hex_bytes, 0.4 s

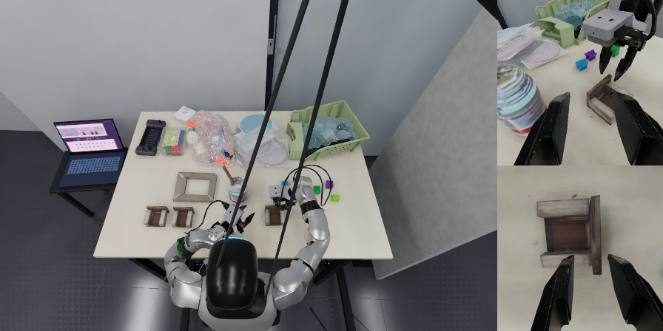R 119 959 439, -37 93 -3, 0 3 100, 32. L -12 871 375, 66 29 69, 72 0 -69, 37. Camera 1034, -1 84 55, 100 1 0

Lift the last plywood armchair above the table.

7EF82B95A7DA81B7AF95F80080080080080080085D
